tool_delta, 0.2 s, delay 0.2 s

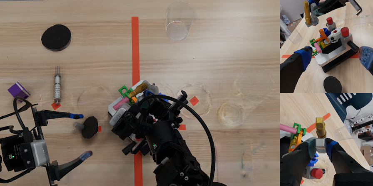R 9 632 196, -27 47 84, 57 -62 54, 12. L -110 647 117, 95 16 29, 22 32 -92, 69. Camera 816, 0 95 30, 100 0 0

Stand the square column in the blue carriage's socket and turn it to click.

R490507503494487531488 L495508502501500496501
